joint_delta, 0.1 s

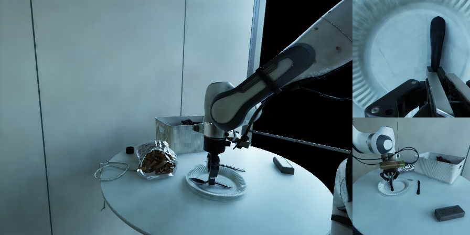R joints 13 -24 -17 -155 -11 133 -39, 383 -19 22, 0 0 -100, -68 73 0, 9. Camera 23 467 343, 75 -64 -16, -65 -76 4

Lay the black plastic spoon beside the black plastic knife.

R500464508523502441502491
